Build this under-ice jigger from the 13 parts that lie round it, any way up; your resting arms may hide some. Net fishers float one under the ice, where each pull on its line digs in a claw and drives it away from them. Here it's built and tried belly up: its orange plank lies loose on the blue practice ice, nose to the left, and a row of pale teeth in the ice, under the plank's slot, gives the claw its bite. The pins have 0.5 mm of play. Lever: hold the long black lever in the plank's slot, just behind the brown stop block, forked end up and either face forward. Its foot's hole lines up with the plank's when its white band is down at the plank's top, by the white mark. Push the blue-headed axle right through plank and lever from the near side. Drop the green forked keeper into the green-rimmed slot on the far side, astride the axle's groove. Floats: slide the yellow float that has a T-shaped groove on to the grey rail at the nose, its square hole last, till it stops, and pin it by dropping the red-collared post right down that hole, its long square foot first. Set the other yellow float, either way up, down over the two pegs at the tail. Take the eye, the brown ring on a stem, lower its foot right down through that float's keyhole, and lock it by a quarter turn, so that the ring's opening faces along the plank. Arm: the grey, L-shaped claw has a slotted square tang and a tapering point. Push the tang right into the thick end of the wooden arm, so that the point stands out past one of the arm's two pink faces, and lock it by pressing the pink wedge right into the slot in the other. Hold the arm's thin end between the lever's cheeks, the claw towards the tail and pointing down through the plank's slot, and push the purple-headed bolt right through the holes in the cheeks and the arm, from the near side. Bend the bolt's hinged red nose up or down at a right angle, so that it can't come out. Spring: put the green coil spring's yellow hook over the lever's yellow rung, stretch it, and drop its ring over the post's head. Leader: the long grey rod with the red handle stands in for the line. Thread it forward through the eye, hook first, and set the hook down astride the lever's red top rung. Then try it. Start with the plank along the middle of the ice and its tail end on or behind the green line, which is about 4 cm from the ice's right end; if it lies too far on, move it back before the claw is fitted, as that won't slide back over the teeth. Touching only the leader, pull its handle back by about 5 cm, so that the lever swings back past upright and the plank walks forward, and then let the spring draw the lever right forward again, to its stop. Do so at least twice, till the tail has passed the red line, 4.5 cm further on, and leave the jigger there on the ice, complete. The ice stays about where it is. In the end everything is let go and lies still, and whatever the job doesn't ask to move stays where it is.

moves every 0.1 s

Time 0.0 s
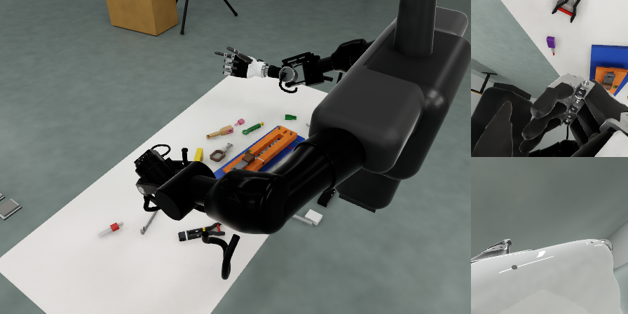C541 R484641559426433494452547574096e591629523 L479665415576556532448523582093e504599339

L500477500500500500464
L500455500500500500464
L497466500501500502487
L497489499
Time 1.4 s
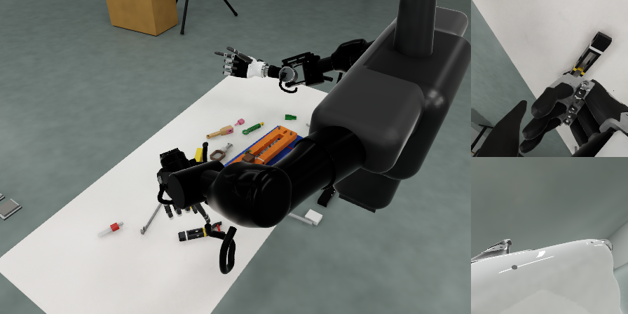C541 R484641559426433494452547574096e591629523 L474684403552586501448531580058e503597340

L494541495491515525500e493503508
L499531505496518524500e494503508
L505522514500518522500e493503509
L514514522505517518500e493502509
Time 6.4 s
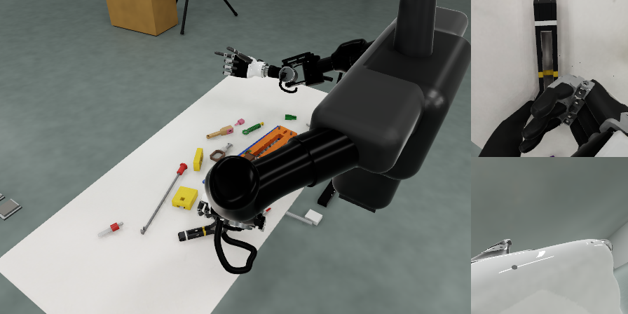C541 R484641559426433494452547574096e591629523 L485707415502600500477500597038e496604351

L501477500
L497461500
L495452500
L494446501
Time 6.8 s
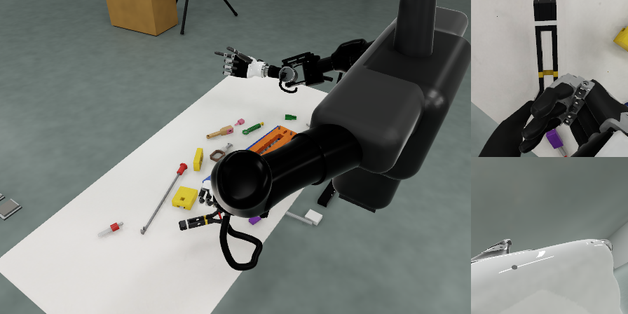C541 R484641559426433494452547574096e591629523 L486692414503600499478501598038e500595345

L494445500
L494465501
L494486501501499502490
L498497500
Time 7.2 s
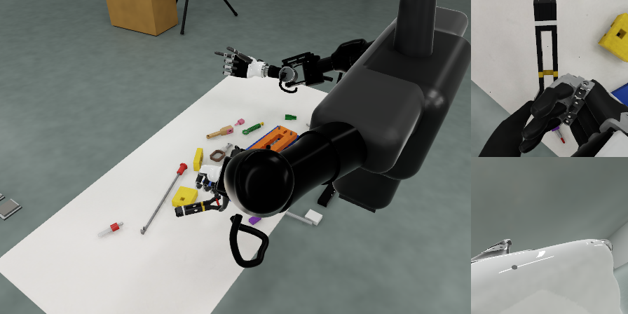C541 R484641559426433494452547574096e591629523 L485681415502600500477500597038e504589339

L499498500
hold
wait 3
L500500506501500499490e497502503
L501500523504501496490e490507511
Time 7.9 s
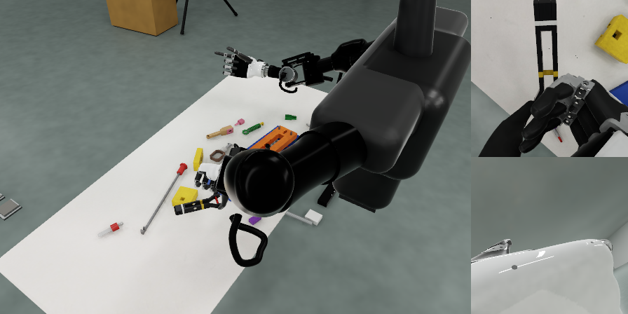C541 R484641559426433494452547574096e591629523 L484680417502600502477499597038e503590341

L506500546508502491490e481515523
L516498569511503486490e475524533
L527493585515504480490e475532541
L540486592518504475490e478537544
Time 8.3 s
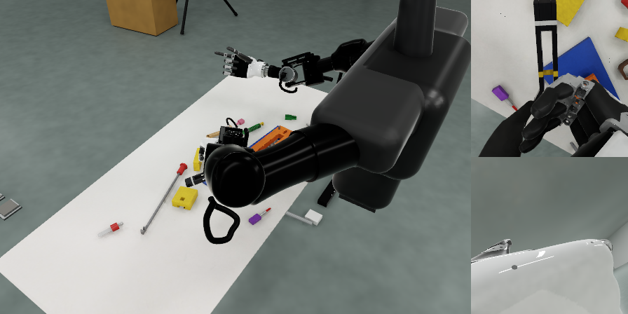C541 R484641559426433494452547574096e591629523 L490675447524595522477484596038e495599353

L545476591520503473490e485539544
L545471581519502473490e491538540
L538472562515501477490e497532532
L526482536509501485490e500521520
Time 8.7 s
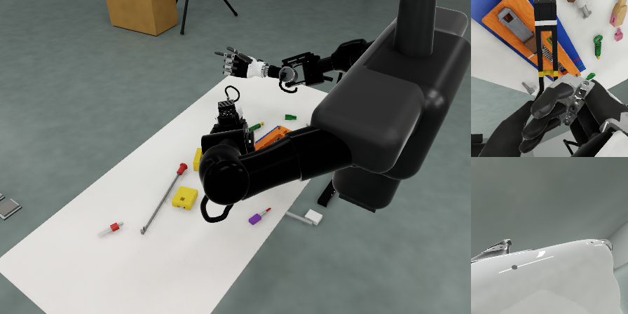C541 R484641559426433494452547574096e591629523 L504662476553573543470469590038e492612366

L513496514504501494490e500510509
L504502503
hold
hold
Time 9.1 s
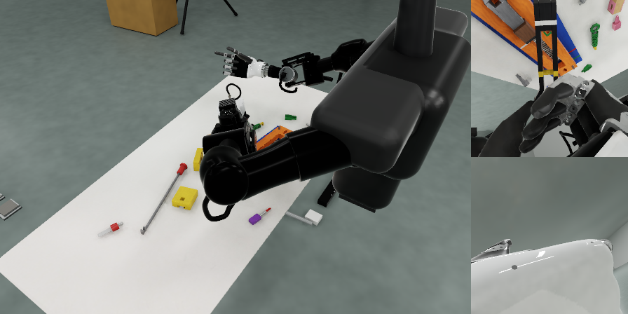C541 R484641559426433494452547574096e591629523 L506661479556570544469468590038e492614368

hold
L504503501500500496490e500503501
L514505504502499487490e502509502
L523507507506497476490e505518503
L526509509508494468490e508525504
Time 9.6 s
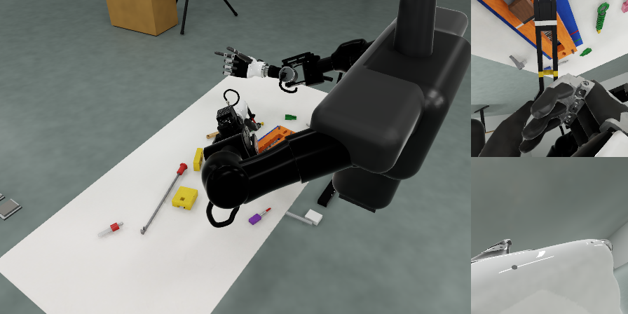C541 R484641559426433494452547574096e591629523 L512662481569552550459471586038e493619369

L520510510509490464490e511530504
L511510510510486464490e514533503
L500514508509483467490e516532502
L494518504507483473490e516528502
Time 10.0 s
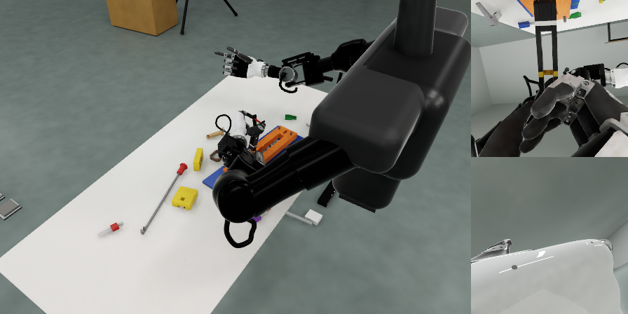C541 R484641559426433494452547574096e591629523 L514665485571507570431486571038e498630370

L492519501505485480490e514522501
L495514499502491488490e509514500
L499507499500497495490e504506500
hold
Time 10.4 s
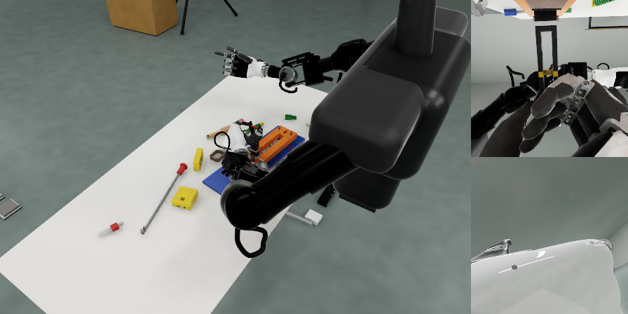C541 R484641559426433494452547574096e591629523 L512670485563495578422495563038e501635370

hold
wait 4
L500501500501500501490
L500503500
L500503500
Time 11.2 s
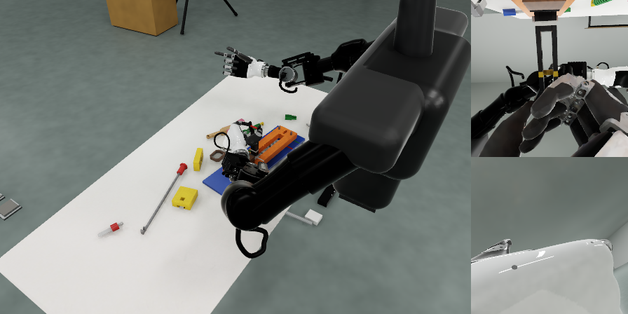C541 R484641559426433494452547574096e591629523 L511670485563495578422495562038e501636371

L501503500
L501503500
L500503500
L500504500
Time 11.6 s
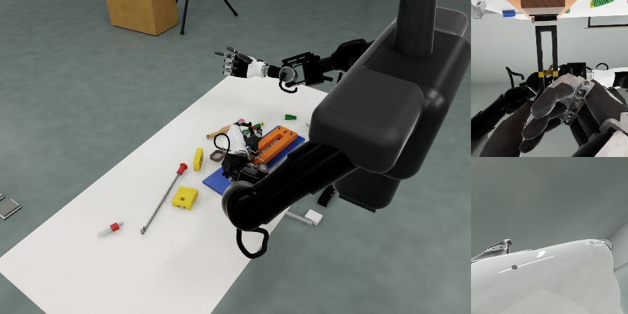C541 R484641559426433494452547574096e591629523 L511671485562495578422494562038e502636371

L501505499
L502504499
L501505499
L501505500
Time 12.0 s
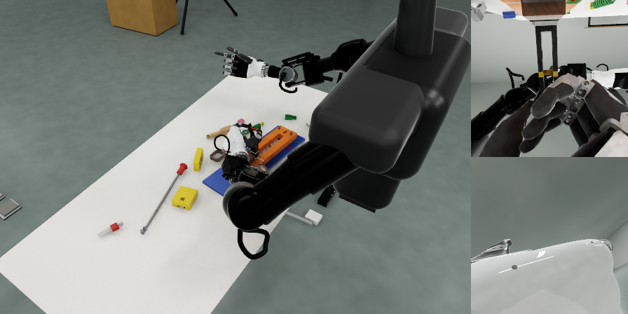C541 R484641559426433494452547574096e591629523 L511672485562494578422494562038e502637371

L501505500
L501505499
L501505499
L501505500
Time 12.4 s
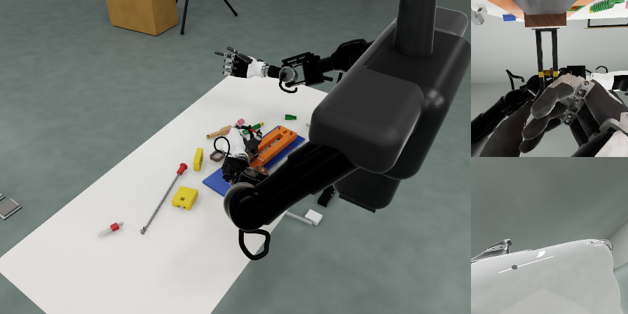C541 R484641559426433494452547574096e591629523 L511674485562495578422494562038e503638372

L501505500
L501505500
L501505499
L502505499
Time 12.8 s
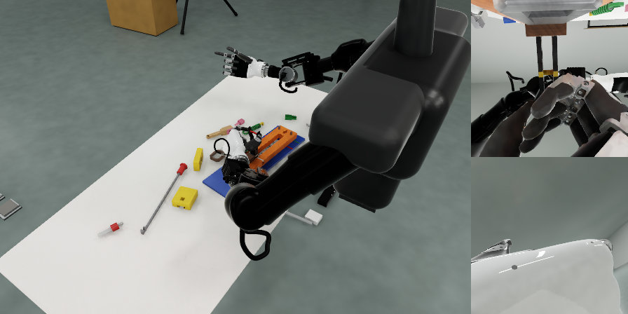C541 R484641559426433494452547574096e591629523 L511676485562494578422494562039e503639372

L502505500
L501504500
L501502500
hold
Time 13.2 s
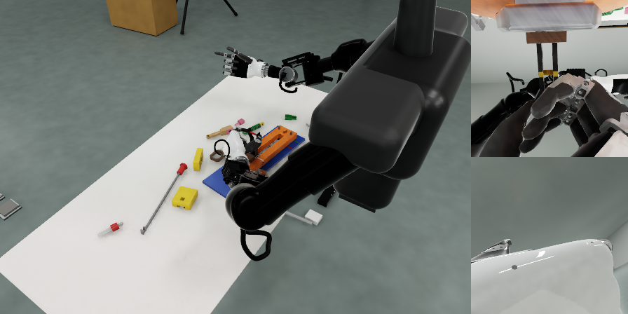C541 R484641559426433494452547574096e591629523 L511677485562495578422494562039e504639372

hold
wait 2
R500478500500500500460
R500455500500500500460
R502464502500500501478
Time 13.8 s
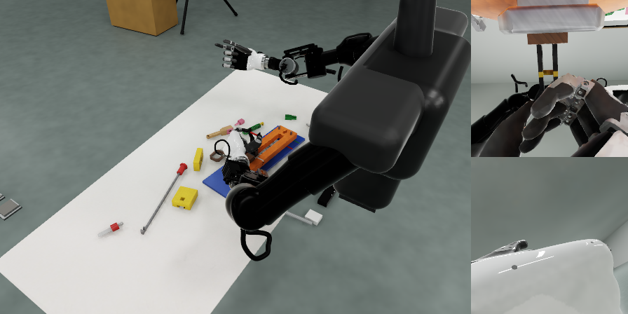C541 R484631559426433494452548574056e595626527 L511677485562495578422494562039e504639372

R502487502
hold
hold
hold
R500501499501500499500e500500500
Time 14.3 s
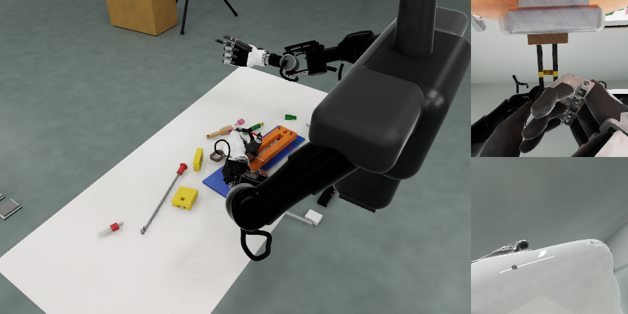C541 R484629559426433494452547574053e596625528 L511677485563495578422494562039e504639372

R499501496503499498500e500499501
R498502493506497497500e501497502
R497504488509496495500e501496503
R497505485512495494500e503495504
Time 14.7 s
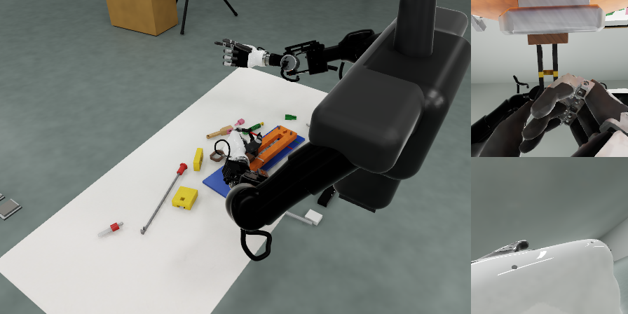C541 R484631556423438484451543576053e597624529 L511677485563495578422494562039e504639372

R498507482515494492500e504494505
R499510480517493491500e505492506
R501512479519493490500e505491506
R503516478522492489500e506490507
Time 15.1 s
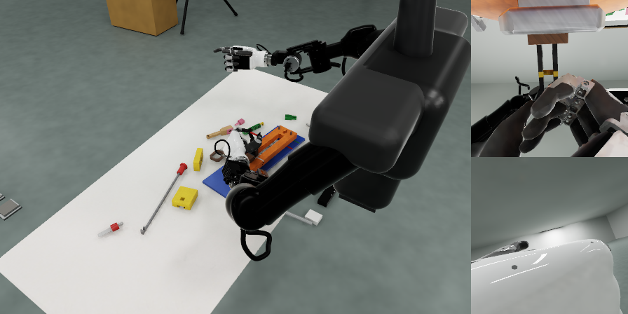C541 R483636546418457462448529580053e599621531 L511677485563495578422494562039e504639372

R506520478524491489500e506490507
R509524479525491488500e506489507
R512527481526490488500e507488507
R515528484528489488500e507487507
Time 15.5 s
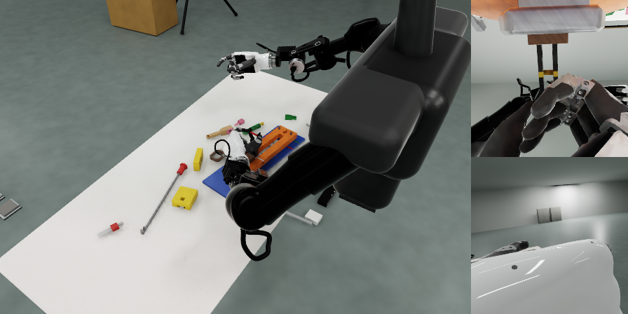C541 R487647537421490440439508579053e601616534 L511677485563495578422494562039e504639372

R520531487529489488500e508487507
R524532489529489489500e509486507
R528534493529488489500e510486507
R531534495529487489500e510485506
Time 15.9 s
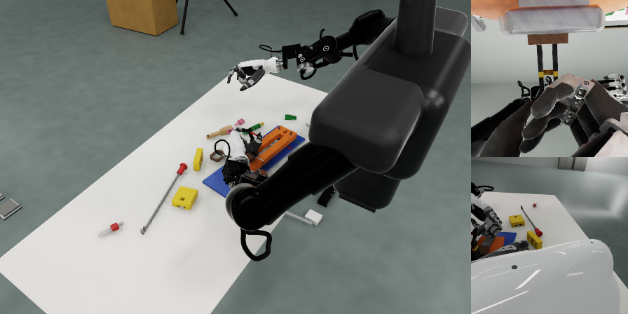C541 R498662532434531431426488566053e605611537 L511677485563495578422494562039e504639372

R534533499529487490500e511485506
R537532500528486490500e511485506
R540530502527485491500e512485505
R542527502526484492500e512485504
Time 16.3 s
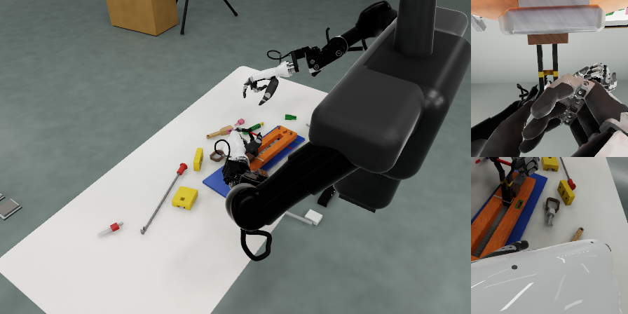C541 R514676532456566439411477540053e610605539 L512677485563495578422494562039e504639372

R543526503524484492500e512485504
R544523502522484492500e512486503
R545521502520483493500e513486503
R545518501518483494500e512487502
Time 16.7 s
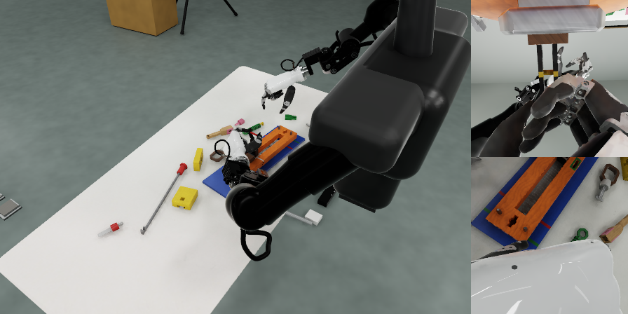C541 R533687532477587456403479509053e615600540 L512677485563495578422494562039e504639372

R546517499516483494500e512487501
R545514497514483494500e512488501
R544512496512483495500e512488500
R542509494510484496500e512489500
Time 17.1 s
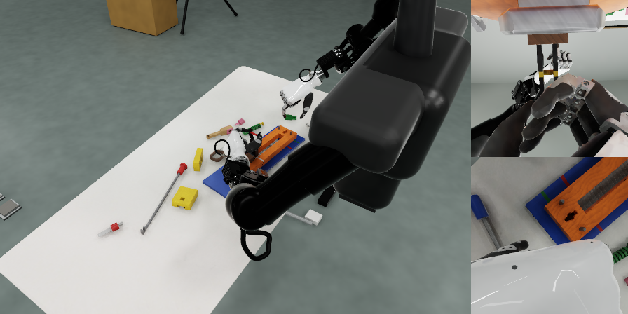C541 R552693531494595470403488480053e619595541 L512677485563495578422494562039e504639372

R541508493508485496500e511490500
R538506492507486496500e510491499
R536505491506487497500e509492499
R532504490504488498500e509493499
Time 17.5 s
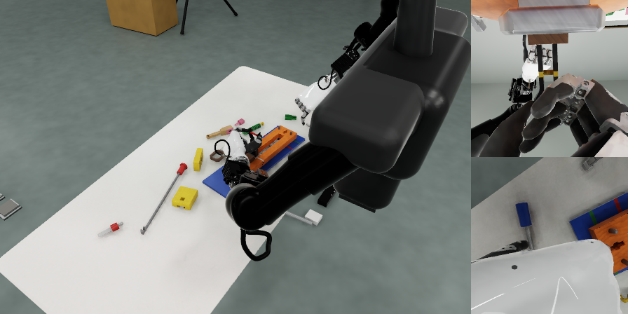C541 R568696527504598480409496460053e623591540 L512677485563495578422494562039e504639372

R529503491502489497500e508494499
R525501491502490498500e507494499
R521501492502492498500e506495499
R517500493501494499500e504496499
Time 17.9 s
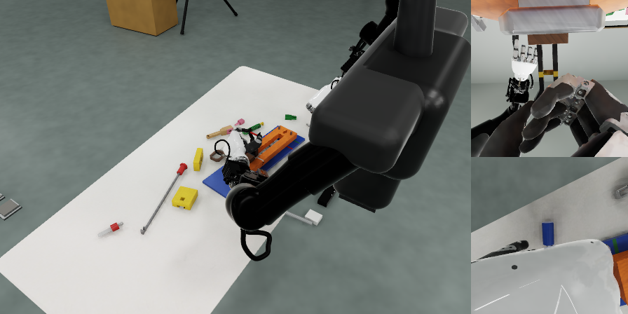C541 R578697524510598483415500448053e626589540 L512677485563495578422494562039e504639372

R512500495500496499500e503497499
R507500497e502499500
R503500499e501499500
hold
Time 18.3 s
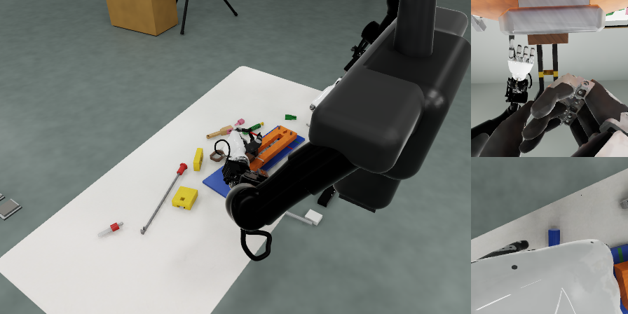C541 R580697523511598483416500446053e627589540 L512677485563495578422494562039e504639372

hold
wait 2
R500502500
R500505500
R500508500
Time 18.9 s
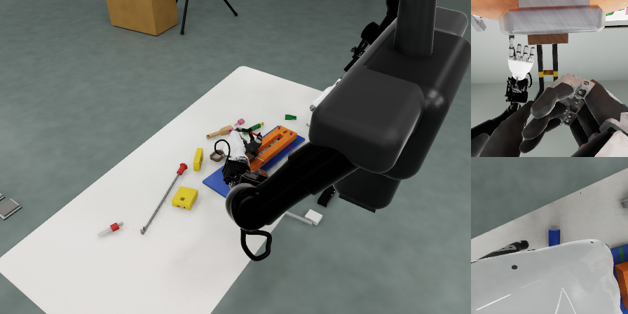C541 R580698523511598484416500446053e626589540 L512677485563495578422494562039e504639372

R500507499
R500506499
R499506499e503508500
R499507500e504509500
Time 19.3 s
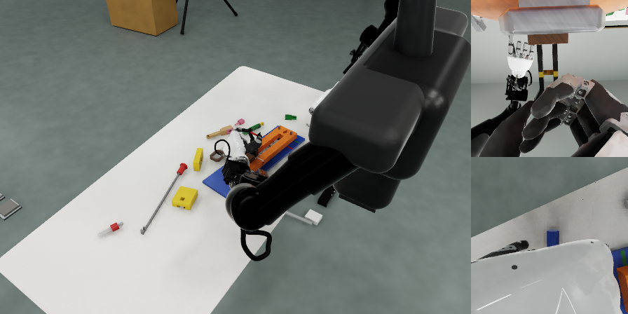C541 R580701523511598483416500446053e626592540 L512677485563495578422494562039e504639372

R502507500
R502507500
R500507500
R499507500
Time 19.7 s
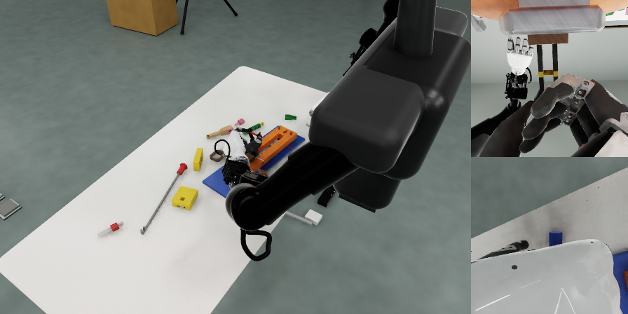C541 R580703523511598484416501446053e625594540 L512677485563495578422494562039e504639372

R499506499
R499506499
R499506499
R499507499e503508500
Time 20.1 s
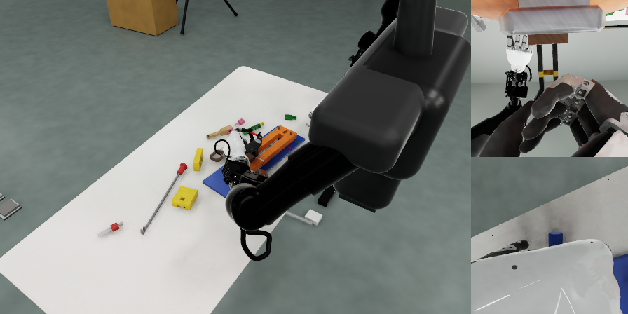C541 R580706523511598484416500446053e624596541 L512677485563495578422494562039e504639372

R500506499e505508499
R502504500
hold
hold
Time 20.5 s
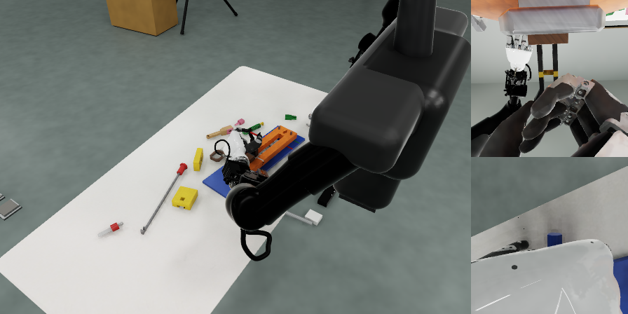C541 R580707523511598483416500446053e625598540 L512677485563495578422494562039e504639372

hold
R500500500500499500460
R500500500500499500460
R499500500500500500476
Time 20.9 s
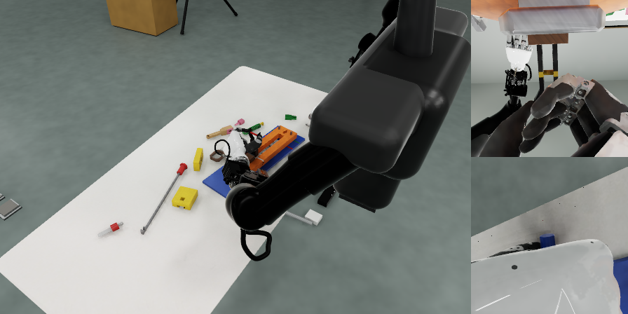C541 R580707523511598484416500446016e625598540 L512677485563495578422494562039e504639372

R499500500500500500489
R500500500500500500489
R500500500500500500489
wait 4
R500487500
R500475500
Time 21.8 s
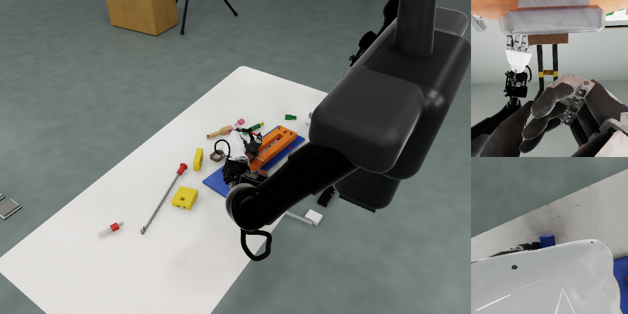C541 R580704522511598483416500445016e627595540 L512677485563495578422494562039e504639372

R499459501
R500449502
R499466503
R498489503
